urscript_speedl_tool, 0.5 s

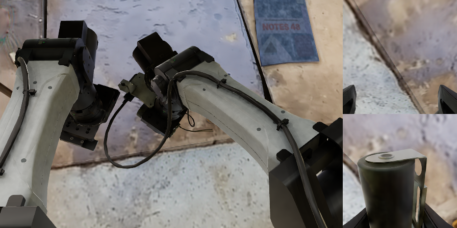R -22 612 251, -19 98 6, 53 5 84, 44. L -152 568 221, 0 100 0, 32 0 95, 79. Camera 707, 0 92 40, 100 0 0

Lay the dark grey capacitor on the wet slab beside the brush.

speedl(in_tool([0.092, -0.001, 0.067, 0.00, -0.29, 0.00]), a=5) # right
rq_move(255) # right
speedl(in_tool([0.064, -0.086, -0.029, 0.01, 0.00, 0.00]), a=5) # left
rq_move(47) # left
